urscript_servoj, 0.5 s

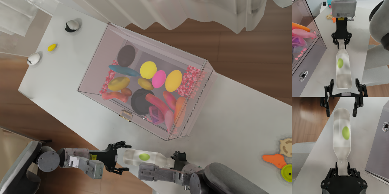R joints 2 42 -59 -118 -4 42 30, 163 9 63, 3 57 -82, 100 -5 0, 25. L joints 30 53 9 -119 9 10 -62, 168 168 101, -3 -60 -80, -100 5 0, 69. Camera 300 -198 847, 10 38 -92, 5 -93 -37
servoj([0.0388, 0.7278, -1.0241, -2.0606, -0.0670, 0.7251, 0.5303]) # right
rq_move(162) # right
servoj([0.5199, 0.9237, 0.1559, -2.0811, 0.1596, 0.1678, -1.0746]) # left
rq_move(0) # left

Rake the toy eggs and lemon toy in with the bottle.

rq_move(255) # right
servoj([0.4588, 0.9128, 0.2557, -2.0423, 0.1748, 0.1750, -1.0283]) # left
rq_move(151) # left
